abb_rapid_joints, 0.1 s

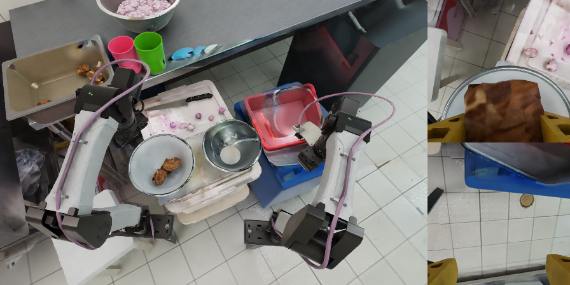R joints -22 73 70 -77 4 -58, 211 -330 182, 15 -13 -98, 56 -80 19, 60. L joints -7 74 87 -89 -16 -58, 231 246 254, 26 25 -93, 79 -61 6, 43. Camera -100 -28 840, 46 3 -88, 6 -100 0
T_ROB_R: MoveAbsJ [-22.3,72.7,70.5,-76.9,3.8,-58.0], vmax, fine, tool0;
T_ROB_R: g_MoveTo 60.2;
T_ROB_L: MoveAbsJ [-7.5,73.9,86.6,-89.1,-16.3,-58.3], vmax, fine, tool0;
T_ROB_L: g_MoveTo 42.8;

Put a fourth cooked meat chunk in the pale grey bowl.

T_ROB_R: g_MoveTo 59.8;
T_ROB_L: MoveAbsJ [-17.2,75.2,72.4,-85.2,-16.8,-84.0], vmax, fine, tool0;
T_ROB_L: g_MoveTo 0.0;
